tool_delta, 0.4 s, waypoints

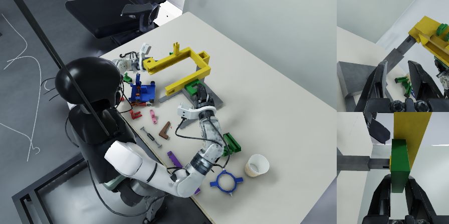R 110 565 445, -13 0 99, -1 -100 0, 16. L -9 641 637, 98 -17 -13, -22 -66 -71, 30. Camera 824, 0 85 52, 100 0 0

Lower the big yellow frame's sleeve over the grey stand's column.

R499481500502499501484 L499500500500499502502
